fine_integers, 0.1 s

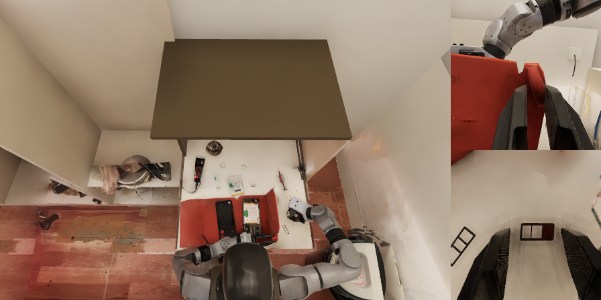R 249 -230 17, 21 46 -86, 88 -48 -5, 42. L 134 -123 108, 10 -95 29, -99 -8 8, 12. Camera 56 59 1055, 43 -1 -90, -1 -100 1
24889,-23050,1740,-23914,-13964,-6132,4217,13381,-12290,10798,10768,-8940,13480,1182

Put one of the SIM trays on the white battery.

24718,-23363,645,-23984,-13975,-5965,4308,13188,-12281,10150,10967,-9121,13292,0
